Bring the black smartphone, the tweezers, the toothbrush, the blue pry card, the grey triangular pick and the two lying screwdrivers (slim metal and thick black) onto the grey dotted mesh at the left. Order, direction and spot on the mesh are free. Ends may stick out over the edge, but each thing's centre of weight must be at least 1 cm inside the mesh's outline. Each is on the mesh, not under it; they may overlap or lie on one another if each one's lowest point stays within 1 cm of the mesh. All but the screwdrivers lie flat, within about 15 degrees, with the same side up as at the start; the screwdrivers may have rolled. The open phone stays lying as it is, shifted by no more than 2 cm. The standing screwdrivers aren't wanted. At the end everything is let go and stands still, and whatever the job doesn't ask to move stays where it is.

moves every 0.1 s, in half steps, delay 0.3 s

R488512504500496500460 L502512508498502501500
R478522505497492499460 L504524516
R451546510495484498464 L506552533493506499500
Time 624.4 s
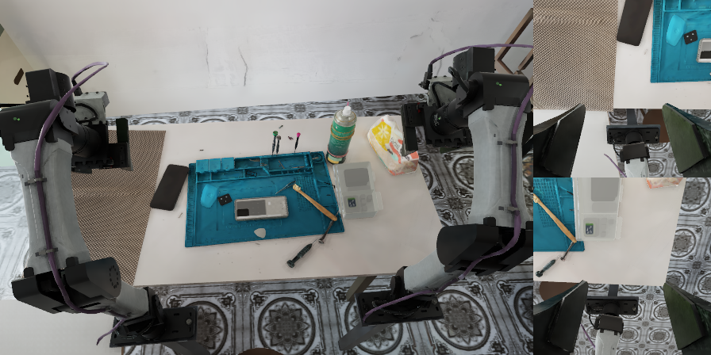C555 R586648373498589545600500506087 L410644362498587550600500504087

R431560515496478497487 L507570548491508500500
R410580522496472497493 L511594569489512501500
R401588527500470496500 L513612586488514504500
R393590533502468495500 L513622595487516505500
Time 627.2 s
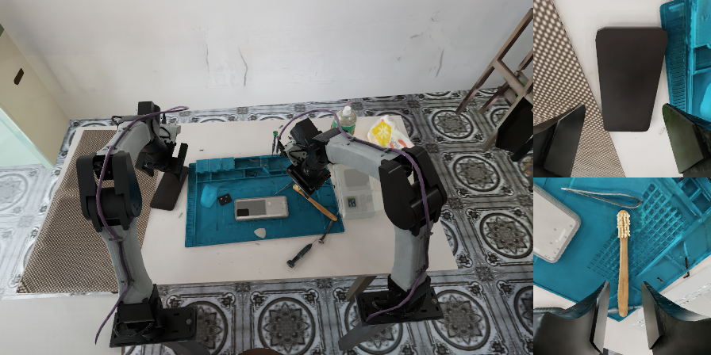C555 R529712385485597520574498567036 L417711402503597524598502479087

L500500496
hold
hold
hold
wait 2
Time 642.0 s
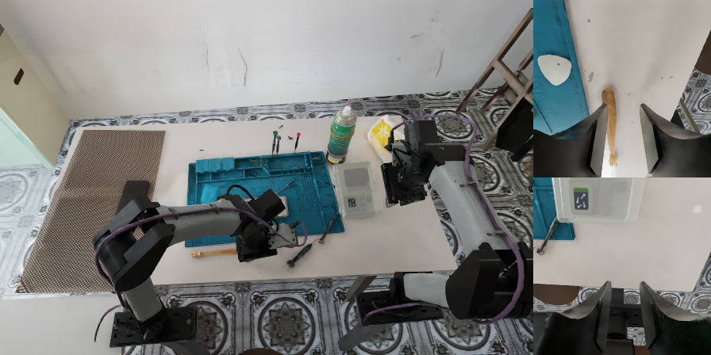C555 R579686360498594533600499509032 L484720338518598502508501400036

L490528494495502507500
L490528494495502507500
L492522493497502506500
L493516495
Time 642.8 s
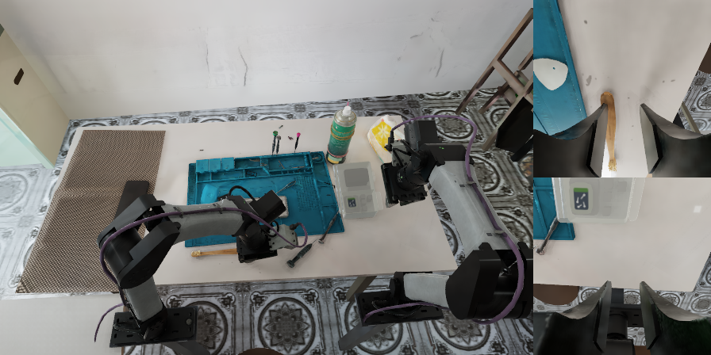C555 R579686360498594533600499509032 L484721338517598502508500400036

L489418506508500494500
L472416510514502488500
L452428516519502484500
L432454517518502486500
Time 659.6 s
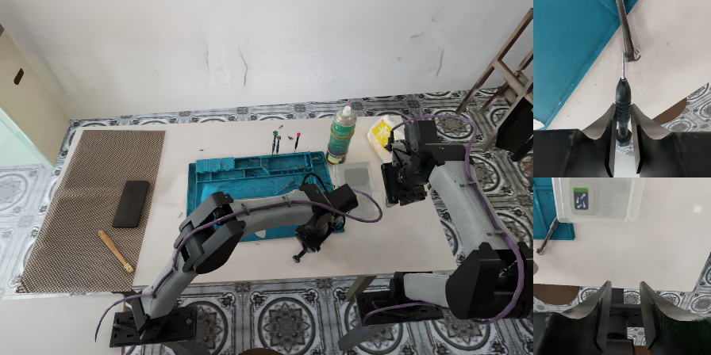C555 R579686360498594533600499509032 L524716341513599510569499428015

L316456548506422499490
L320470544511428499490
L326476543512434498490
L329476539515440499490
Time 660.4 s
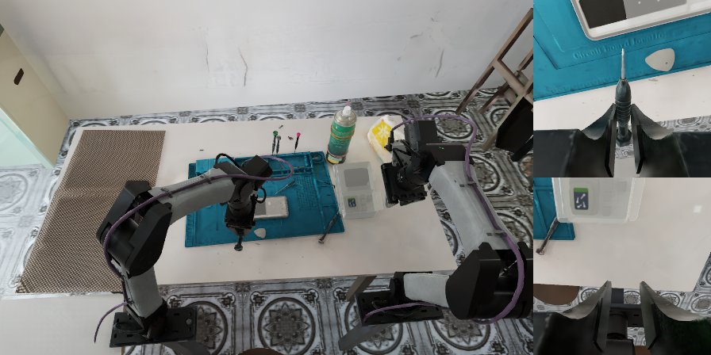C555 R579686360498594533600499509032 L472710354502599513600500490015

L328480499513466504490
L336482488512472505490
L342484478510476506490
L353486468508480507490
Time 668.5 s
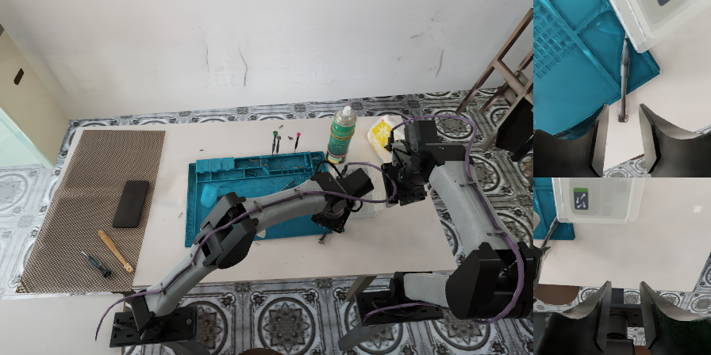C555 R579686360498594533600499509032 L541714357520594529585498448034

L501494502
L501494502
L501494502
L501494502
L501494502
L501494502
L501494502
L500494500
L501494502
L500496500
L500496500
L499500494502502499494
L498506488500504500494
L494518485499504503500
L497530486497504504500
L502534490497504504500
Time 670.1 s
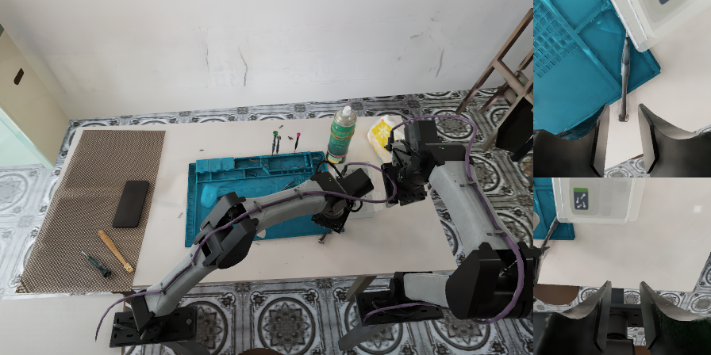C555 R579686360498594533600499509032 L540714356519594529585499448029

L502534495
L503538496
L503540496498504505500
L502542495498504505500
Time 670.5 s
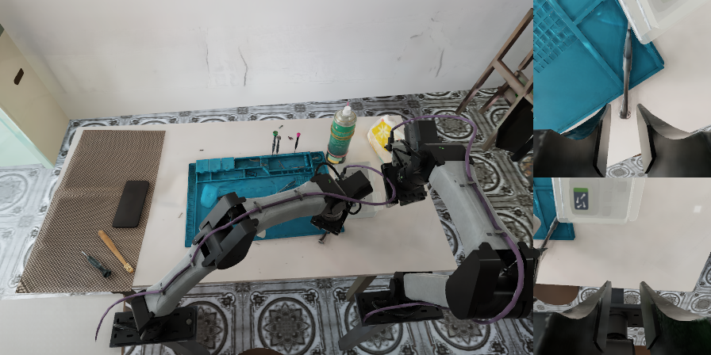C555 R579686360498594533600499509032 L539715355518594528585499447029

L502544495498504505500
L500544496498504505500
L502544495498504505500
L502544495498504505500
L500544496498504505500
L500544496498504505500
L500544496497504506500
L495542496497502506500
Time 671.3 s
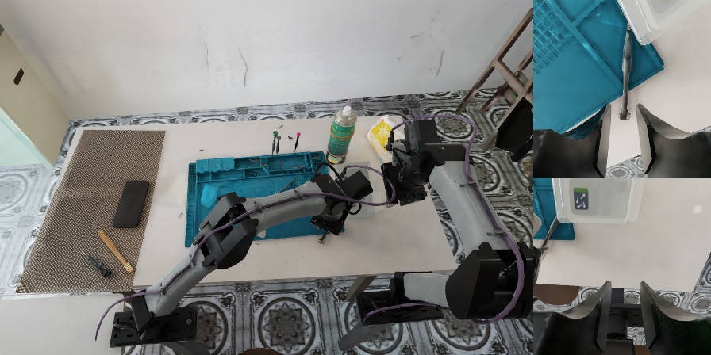C555 R579686360498594533600499509032 L540715355519594528585499447029

L495530496497502506500
L496510497
hold
hold
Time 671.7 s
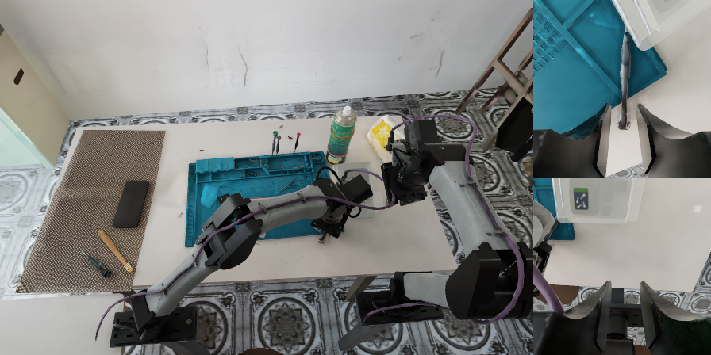C555 R579686360498594533600499509032 L539720355517595527584501446029

L499502498498498501471
L499502498500498500471
L501502497498498501487
L501502497497498499491
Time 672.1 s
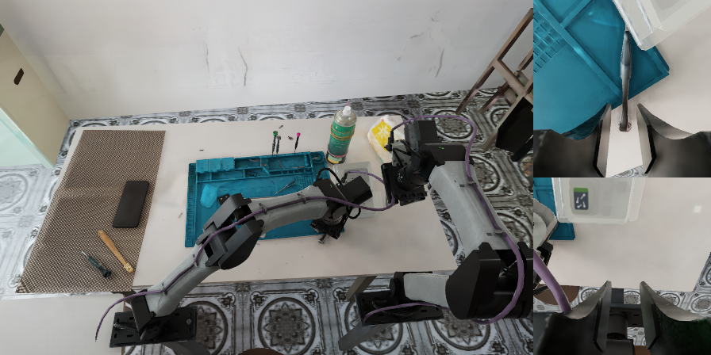C555 R579686360498594533600499509032 L539720355517595528584501445013

L501502497497498499491
L501502497497498499491
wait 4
L491492496
L483484493
L474464489500500500491
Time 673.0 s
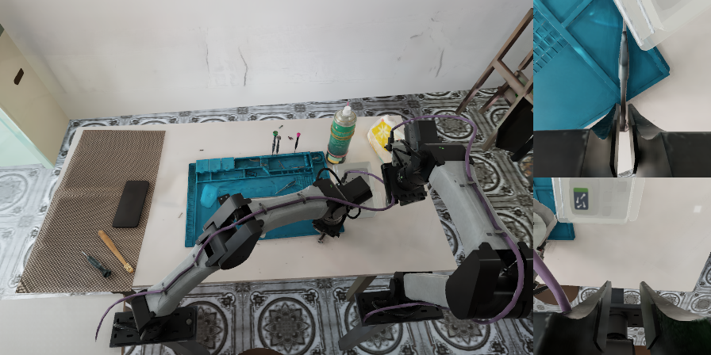C555 R579686360498594533600499509032 L539720355517595528584501445010

L466446486
L471414488503500496491
L478384493505500493491
L474376502506500490492
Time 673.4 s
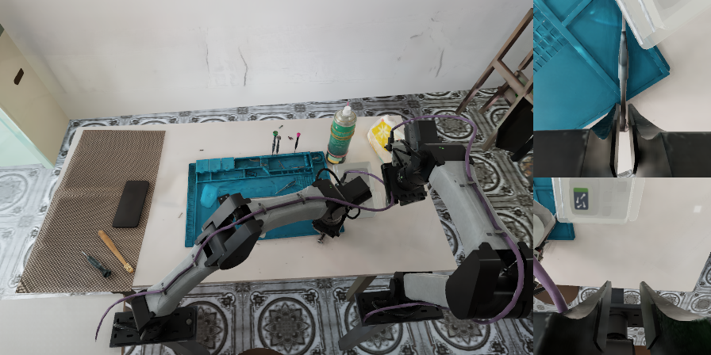C555 R579686360498594533600499509032 L538720354517595527584501446009

L472376510509498486492
L445394529509496486492
L414418542508496489492
L375440567507492492492
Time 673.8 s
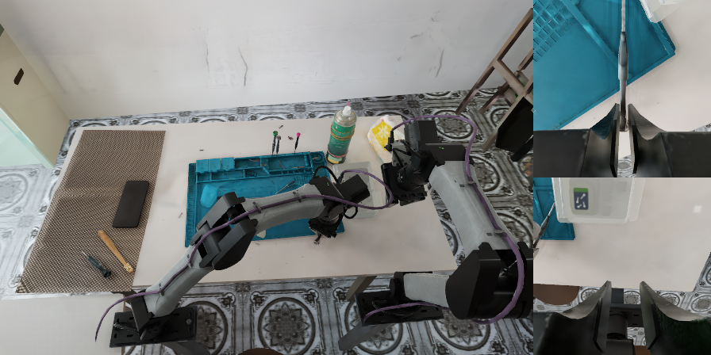C555 R579686360498594533600499509032 L536713353517595526584500446009

L361448588511492490492
L358446596513494486492
L365442595517496485492
L368442593519500484492
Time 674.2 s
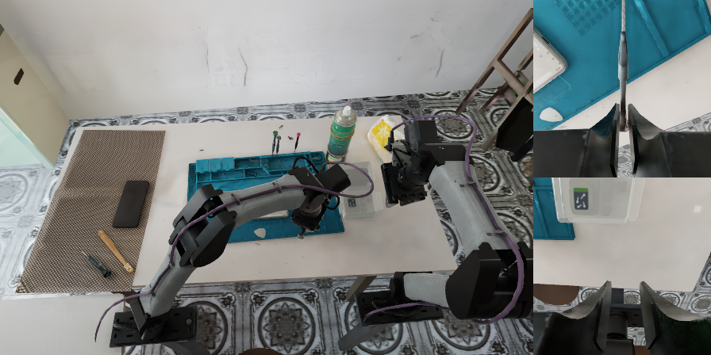C555 R579686360498594533600499509032 L517711358512596524587501452009

L366446590518502486492
L364450589519502488492
L359452589520502490492
L357452585519502493492
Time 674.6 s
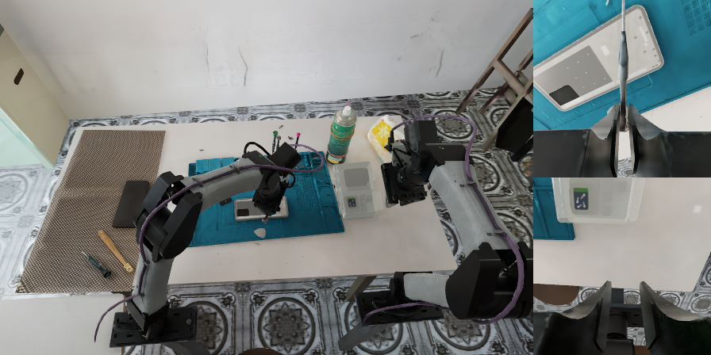C555 R579686360498594533600499509032 L492710371511596525591500459009

L356452584519504493492
L356450584520504494492
L354452580521506496492
L355452582519506497492
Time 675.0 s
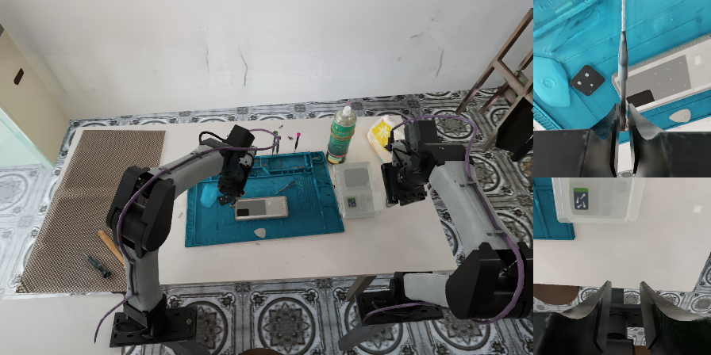C555 R579686360498594533600499509032 L468710384511596527594498466009

L358454587519506497492
L358454596520506499492
L355468586513506500492
L354476576508504503492
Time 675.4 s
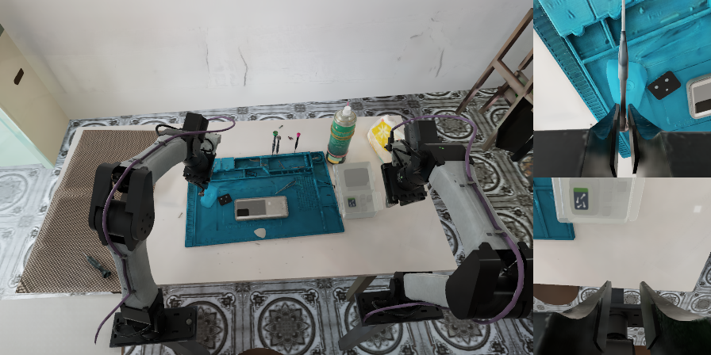C555 R579686360498594533600499509032 L443708395512594531596498472009

L354476571506504503492
L360484564506504503492
L368494557506504503492
L391510541502506504492
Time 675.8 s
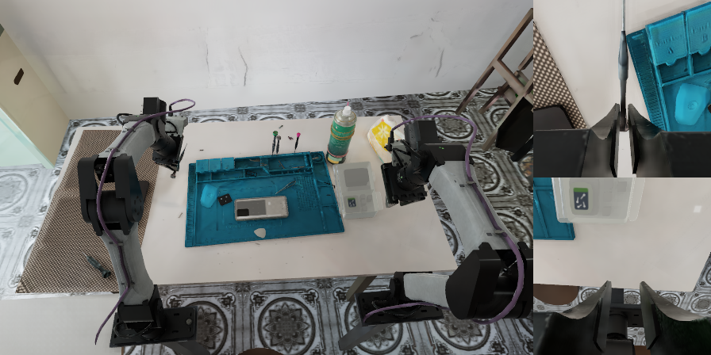C555 R579686360498594533600499509032 L419707410510593535597498477009

L411520533499506503492
L439526518496508502492
L458528510495506503492
L474522502496506502492
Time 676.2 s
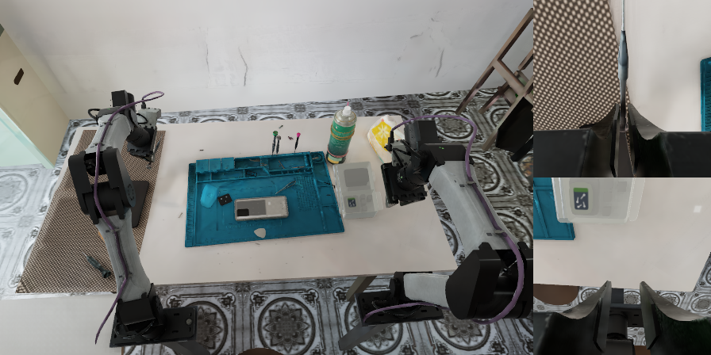C555 R579686360498594533600499509032 L400712420508593537598500480009

L480516501496506502492
L481508498499504503492
L480514497497504504492
L479514495497504504492
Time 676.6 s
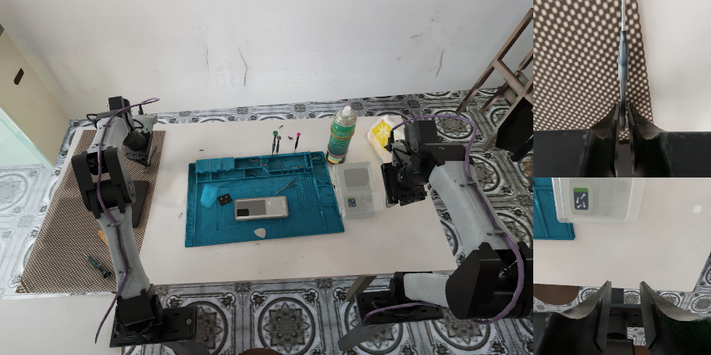C555 R579686360498594533600499509032 L397720421509594532598498479009

L479514495497504504492
L481514494497504504492
L479514495500504504492
L479514495500504504492
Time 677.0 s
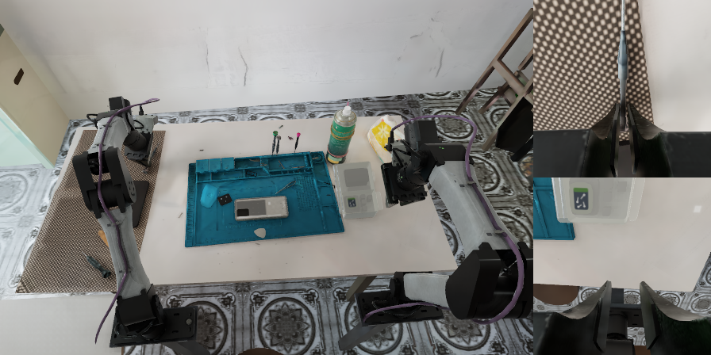C555 R579686360498594533600499509032 L397720421509594532598498479009

L481514494497504504492
L481514494
L481514494
L481498494500502504524
L481482494502502504524
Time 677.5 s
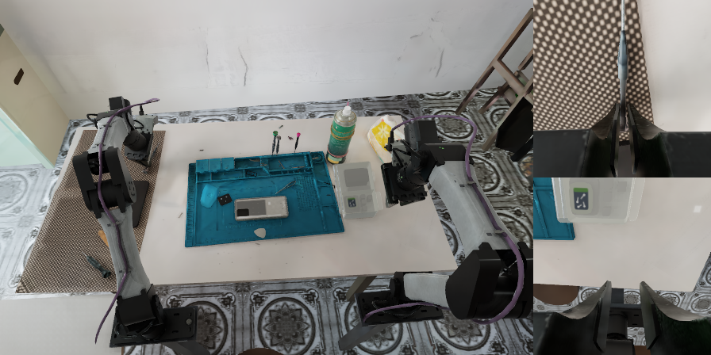C555 R579686360498594533600499509032 L397720421509594532598498478009

L482448496505500504519
L483412498508500507500
L492392497511502508500
L502376499511502508500
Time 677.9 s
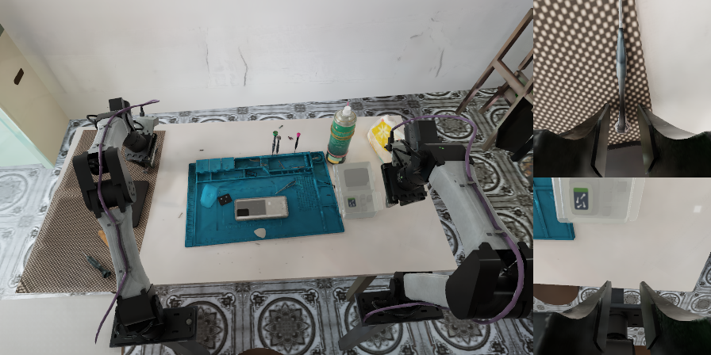C555 R579686360498594533600499509032 L397721420511594531597496477031

L540378490513508507500
L574374486515514508500
L620386476517522507500
L655400474516528505500
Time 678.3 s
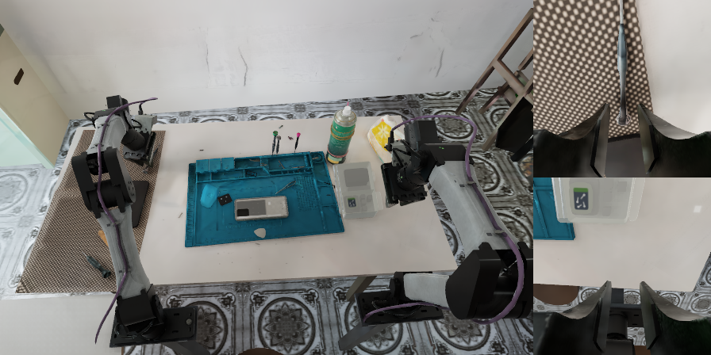C555 R579686360498594533600499509032 L397717420511595530597496477032

L668418476518530504500
L664428482522528502500
L655434482523524501500
L654430483524520499500
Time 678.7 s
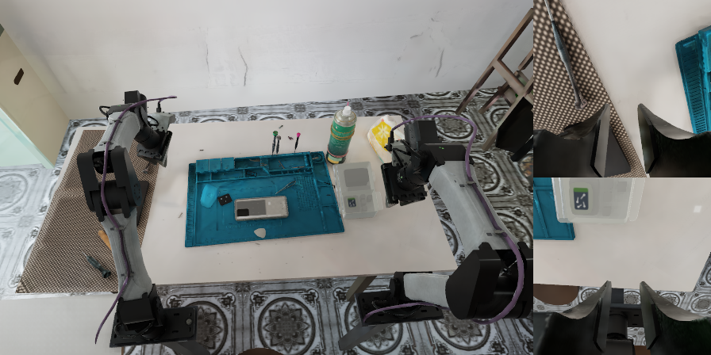C555 R579686360498594533600499509032 L419710413515595527592497461032

L655426487524520499500
L657426486525520496500
L658432483523520497500
L655438478521518496500
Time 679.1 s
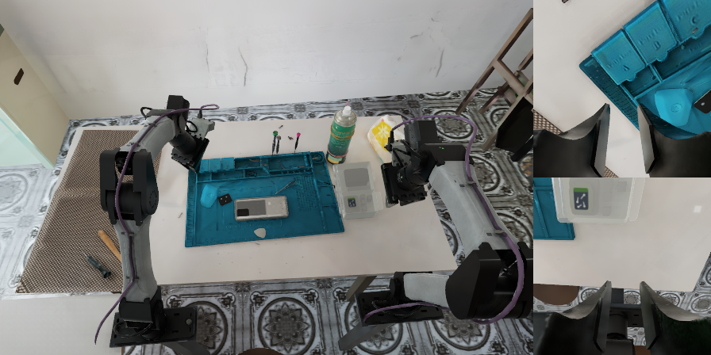C555 R579686360498594533600499509032 L445711408520595525583497445032

L656442480518518495500
L657448482517518493500
L656456489515518494500
L655476485511518494500
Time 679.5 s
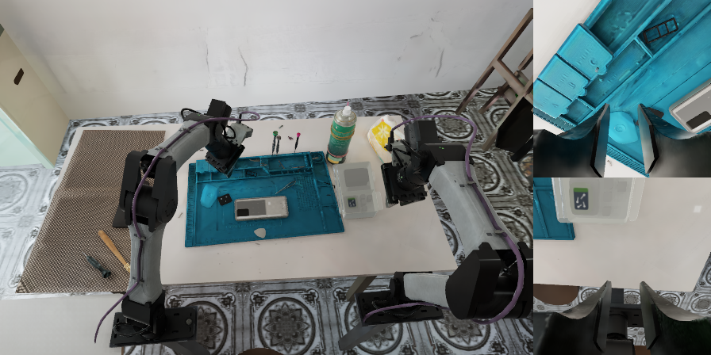C555 R579686360498594533600499509032 L471710402524594523573498432032

L635496482505516497500
L616504476504512498500
L587500482504508500500
L571496486504504500500
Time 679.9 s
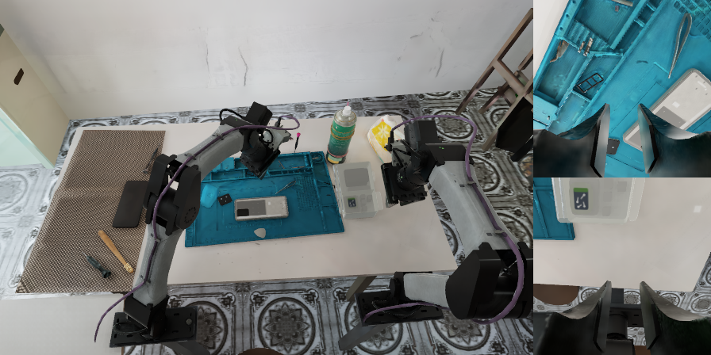C555 R579686360498594533600499509032 L497710399531592524562499421032

L551486494506502499500
L538480496505500497500
L522472500505496497500
L515466503505496497500
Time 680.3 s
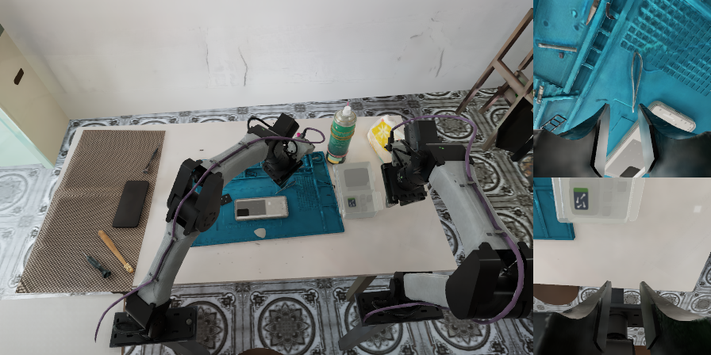C555 R579686360498594533600499509032 L510716396532593520556499417032

L513462502505494497500
L512462501505496497500
L509464500506496499500
L509466500506496499500
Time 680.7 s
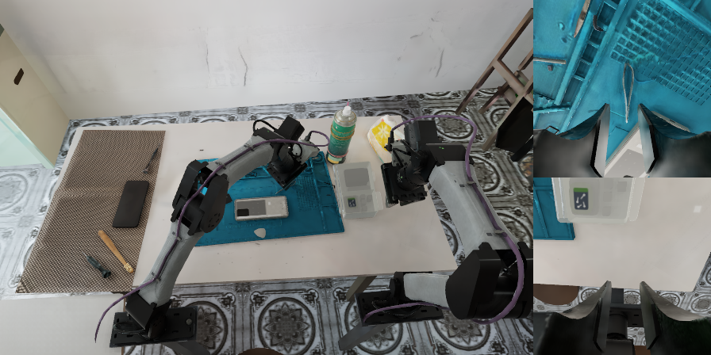C555 R579686360498594533600499509032 L512717396532593520555499417032

L509466500505496497500
L507470501505498497500
L504474503
L502474504
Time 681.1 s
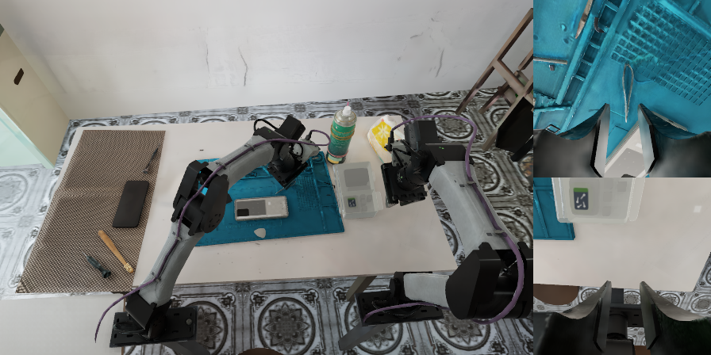C555 R579686360498594533600499509032 L512716396532593521556499417032

L502476504
L502476504
L502476504
L502480504
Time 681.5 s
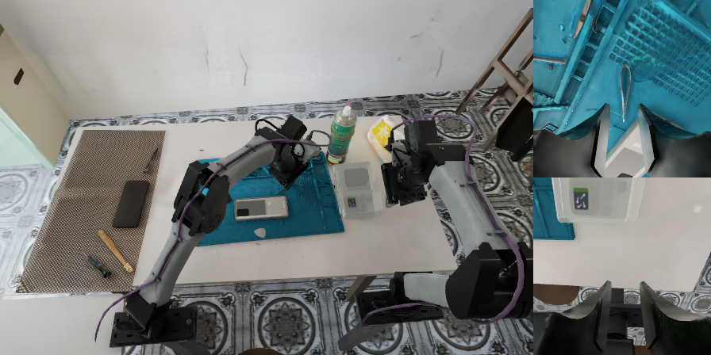C555 R579686360498594533600499509032 L512716396531593521557500418032

L501488502
hold
L500506500
L500508500
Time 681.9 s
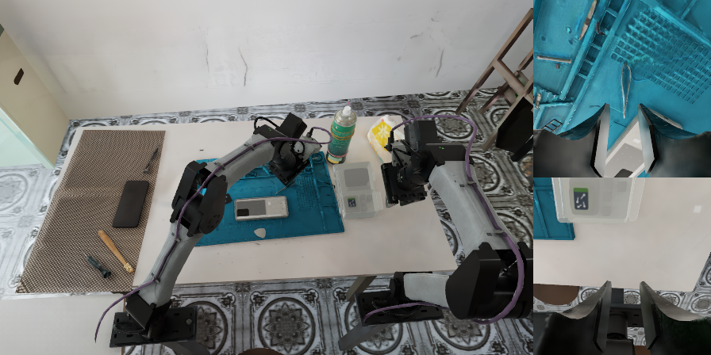C555 R579686360498594533600499509032 L513712396533592523557501418032

L500508500
L500508500
L500506500
L500506500
L500506500
L500506500
L500506500
L506518499
L511528499498504501500
L513540500496506502500
L513550500496506502500
L511556503496506502500
L506560503496504502500
L504558503496504502500
L504556503496504502500
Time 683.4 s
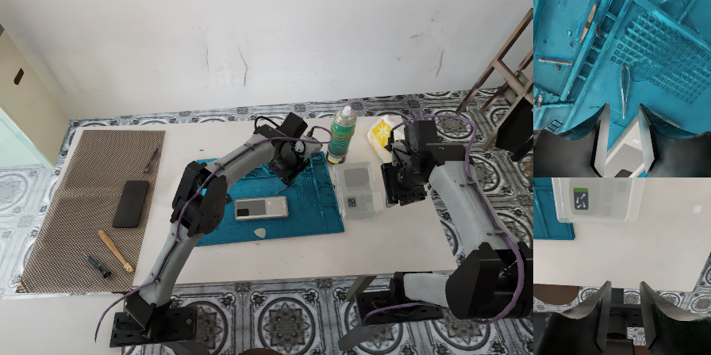C555 R579686360498594533600499509032 L513714396533592523556501417032

L500558500495504503500
L498562496493504504500
L497560495493504504500
L496556493493504504500
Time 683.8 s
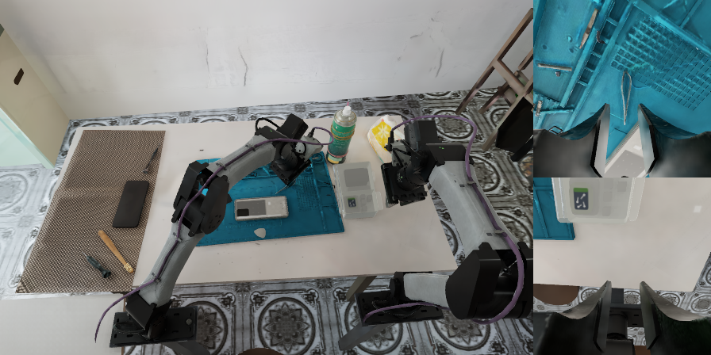C555 R579686360498594533600499509032 L514715397534591524556501417032

L496554493493504504500
L495554491493504504500
L496552493493504504500
L495552491493504504500
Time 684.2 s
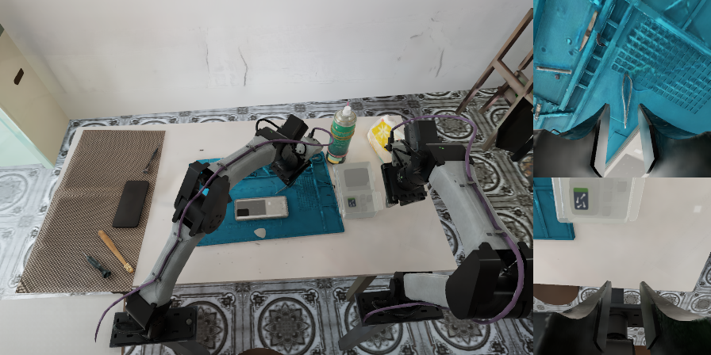C555 R579686360498594533600499509032 L515716398534591524556501417032

L498544492493504504500
L499530494495504503500
L500500500500500500500
L500500500
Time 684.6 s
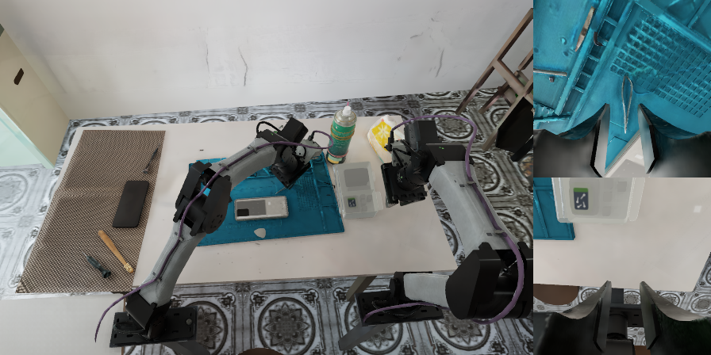C555 R579686360498594533600499509032 L514720397532592522555501417032

L498498501
L498496501
L497494499
L497494499
L497494499
L499496498500500500468
L499500498500500500468
L497500499500500500485
L497500499500500500492
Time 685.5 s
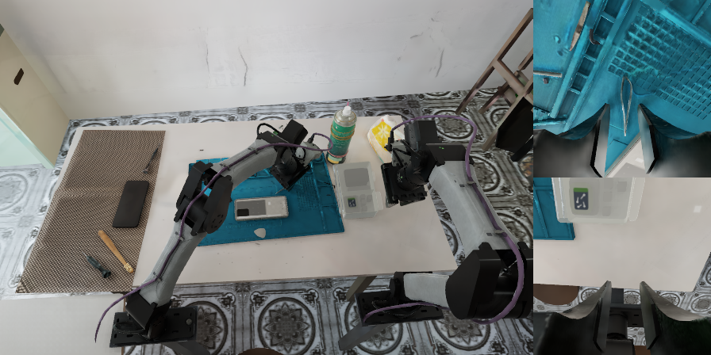C555 R579686360498594533600499509032 L514720397533592522555500417016

L497500499500500500492
L497502499500500500492
L497484499
L497468499504500498492
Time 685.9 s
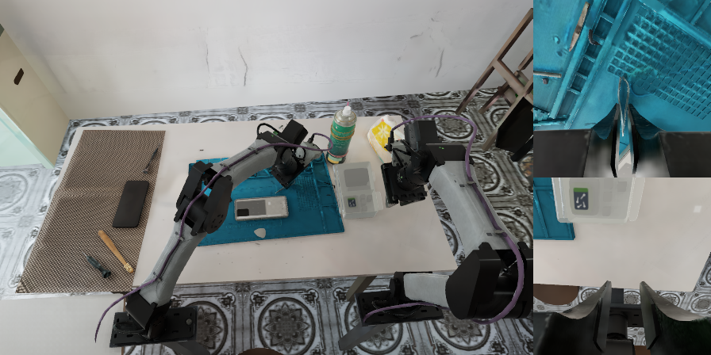C555 R579686360498594533600499509032 L514720397533592522555500417009

L497436499508500494492
L497404499512500492492
L489386501512498492492
L483370507514494488492
L447380514512486492492
L410398522508478494492
L361424532505468497492
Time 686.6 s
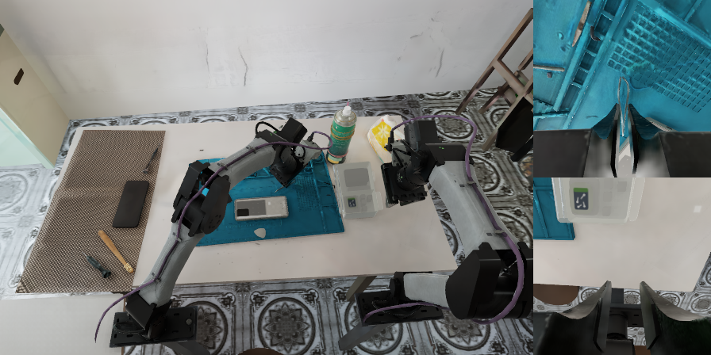C555 R579686360498594533600499509032 L514714396534591524555501417009

L334442541505460497492
L327450545509456495492
L335446552514456493492
L343444554517456493492
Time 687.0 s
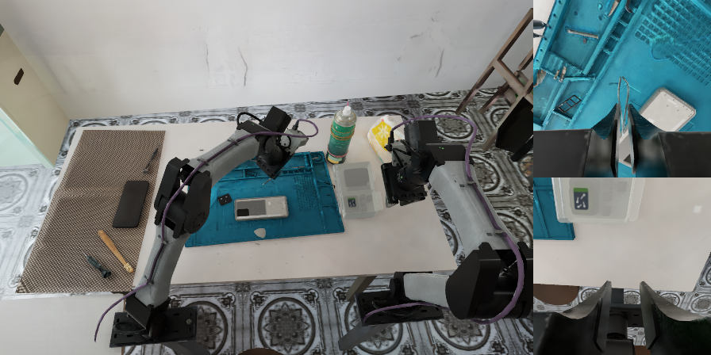C555 R579686360498594533600499509032 L496708398530592527565501424009

L344444556519456493492
L342440555520456494492
L338438553520456494492
L336434553521456496492
